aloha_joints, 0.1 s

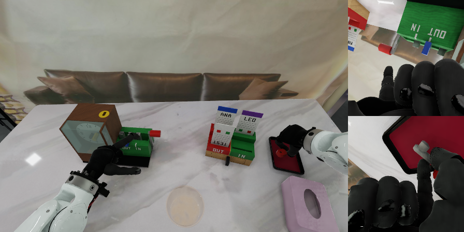R joints -61 -43 53 -56 -77 -22 0, 539 -450 51, -13 -1 -99, -99 -4 13, 6, tips 5 -150 178, 9 -159 169, -8 -135 90, 7 -131 85, 13 -128 73. L joints 97 -64 -71 -90 48 -7 18, 468 124 125, 19 -85 -49, 98 15 11, 95, tips -71 98 181, -65 220 178, -19 137 89, -7 134 77, 6 123 69. Camera 169 -13 617, 71 0 -70, -1 -100 -1
[1.689, -1.123, -1.247, -1.578, 0.840, -0.118, 0.306, 1.00, -0.071, 0.098, 0.181, -0.065, 0.220, 0.178, -0.019, 0.137, 0.089, -0.007, 0.134, 0.077, 0.006, 0.123, 0.069, -1.061, -0.746, 0.927, -0.979, -1.339, -0.383, 0.000, 0.06, 0.005, -0.150, 0.178, 0.009, -0.159, 0.169, -0.008, -0.135, 0.090, 0.007, -0.131, 0.085, 0.013, -0.128, 0.073]

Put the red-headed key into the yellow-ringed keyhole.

[1.620, -1.044, -1.187, -1.539, 0.992, -0.252, 0.395, 0.90, -0.065, 0.104, 0.184, -0.058, 0.214, 0.179, -0.019, 0.137, 0.089, -0.007, 0.134, 0.077, 0.006, 0.123, 0.069, -1.121, -0.680, 0.945, -1.152, -1.272, -0.455, -0.004, 0.00, 0.004, -0.150, 0.178, 0.009, -0.159, 0.169, -0.008, -0.135, 0.090, 0.007, -0.131, 0.085, 0.013, -0.128, 0.073]
